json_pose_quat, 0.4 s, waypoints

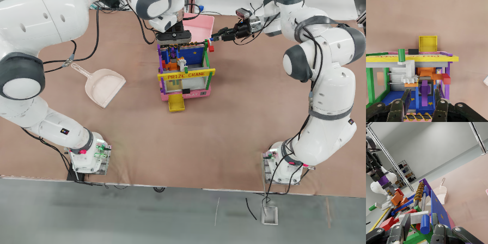R 538 -119 277, -28 95 -13, 85 18 -50, 35. L 365 78 386, -1 0 -100, -18 98 0, 35. Camera -207 10 1090, 32 1 -95, 5 -100 1
{"right": {"position": [0.538, -0.119, 0.277], "rotation": [0.612, -0.593, -0.463, -0.244], "gripper": 0.035}, "left": {"position": [0.365, 0.078, 0.386], "rotation": [0.007, 0.092, -0.996, -0.001], "gripper": 0.035}}

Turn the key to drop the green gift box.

{"right": {"position": [0.564, -0.211, 0.283], "rotation": [0.604, -0.602, -0.463, -0.244], "gripper": 0.034}, "left": {"position": [0.365, 0.080, 0.377], "rotation": [0.006, 0.092, -0.996, -0.002], "gripper": 0.036}}
